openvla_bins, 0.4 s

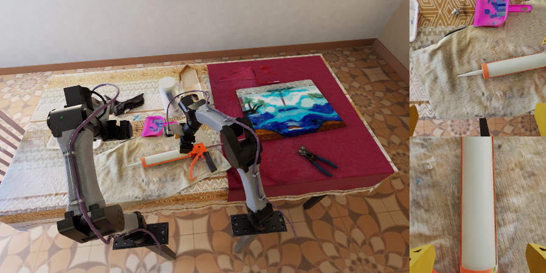R -116 33 956, -52 61 60, -25 -78 58, 72. L -315 -11 737, 1 11 99, 100 -9 0, 93. Camera 912, -3 -57 -82

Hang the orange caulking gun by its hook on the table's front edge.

131 148 149 127 127 126 196 128 128 128 128 128 128 255
